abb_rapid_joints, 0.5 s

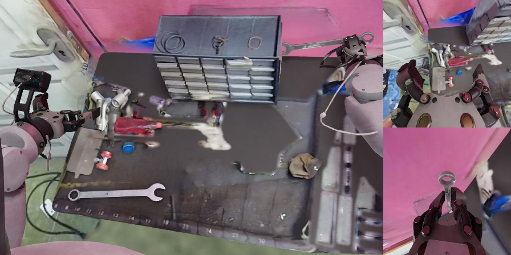R joints -10 -47 -22 -53 90 -10 -8, 680 -379 113, 90 5 -43, -40 -25 -88, 13. L joints 90 -84 -93 -127 77 -6 -65, 450 243 203, 79 -13 -59, -14 -99 2, 121. Camera 103 -191 871, 40 20 -89, 11 -98 -18
T_ROB_R: MoveAbsJ [-9.5,-47.1,-22.5,-53.4,89.9,-9.8,-8.4], vmax, fine, tool0;
T_ROB_R: g_MoveTo 13.5;
T_ROB_L: MoveAbsJ [90.1,-84.2,-93.4,-127.4,77.0,-5.7,-64.6], vmax, fine, tool0;
T_ROB_L: g_MoveTo 120.6;

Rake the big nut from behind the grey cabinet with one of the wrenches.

T_ROB_R: MoveAbsJ [-14.3,-56.0,-20.7,-46.8,91.0,-15.3,-9.4], vmax, fine, tool0;
T_ROB_R: g_MoveTo 0.0;
